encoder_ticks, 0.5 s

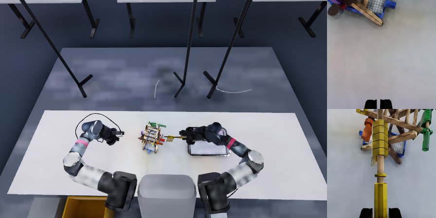R joints -54 -75 37 -113 81 -53 37, 364 -118 260, 13 64 -76, 99 0 17, 13. L joints -45 87 -33 -82 -67 -74 -3, 357 366 217, 1 -42 -91, -100 -1 0, 0. Camera -103 4 1400, 53 2 -85, 2 -100 -1
1432,1198,2469,764,2970,1448,2472,13,1530,3037,1670,1117,1291,1208,2018,0

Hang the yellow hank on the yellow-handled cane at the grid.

1331,1276,2415,692,3122,1321,2720,0,1530,3037,1670,1117,1291,1208,2018,0
